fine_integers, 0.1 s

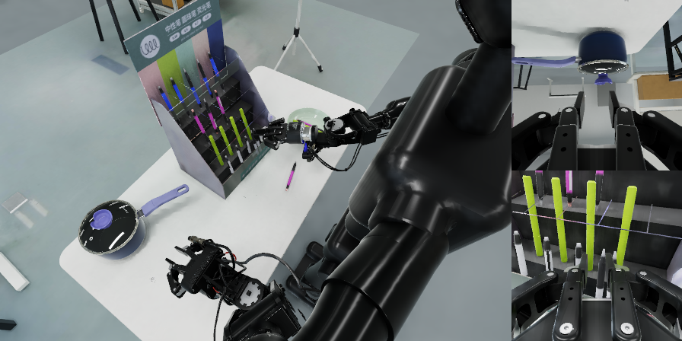R 458 -70 138, 89 31 -34, 32 -95 -3, 23. L 365 413 209, 87 8 -49, -7 100 4, 30. Camera 103 451 860, 32 -45 -84, -82 -58 0
45797,-7031,13831,-23804,-3715,-16707,2318,36473,41330,20902,-480,20832,821,3012

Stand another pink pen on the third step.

45788,-7026,13822,-23805,-3720,-16712,2340,36473,41329,20901,-482,20831,821,3020
